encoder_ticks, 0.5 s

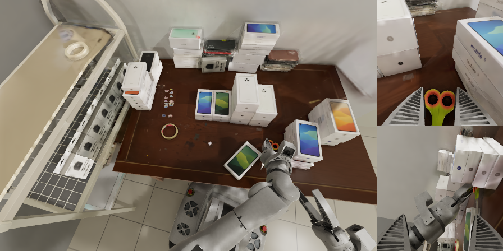R joints -87 -24 12 -78 86 -58 35, 313 -163 130, 68 73 10, 16 -2 -99, 119. L joints 49 -13 29 -61 -32 41 40, 496 -57 33, 77 -4 -64, -5 -100 1, 55. Base. Camera 126 163 756, 37 24 -90, 42 -90 -7
1061,1771,2186,1161,3022,1387,2444,119,2605,1903,2378,1349,1687,2516,2500,55,0,0,2048

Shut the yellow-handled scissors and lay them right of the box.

1061,1771,2186,1161,3022,1387,2444,120,2599,1916,2405,1380,1666,2478,2495,70,0,0,2048
